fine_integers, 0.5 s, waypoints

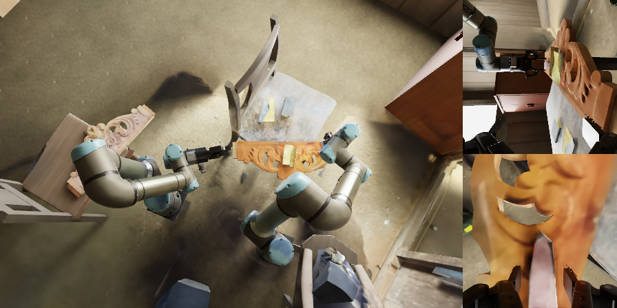R 582 -383 45, 0 0 -100, 77 64 0, 52. L 353 91 138, 57 -81 -14, -8 11 -99, 87. Camera 43 -49 1529, 21 9 -97, 38 -92 0
58158,-38279,4466,-13304,-28415,-24,5245,35268,9075,13827,-6384,20135,-17549,8737

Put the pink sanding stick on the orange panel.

58320,-38282,15000,-13306,-28425,-43,5243,35251,9074,13804,-6381,20130,-17548,8760
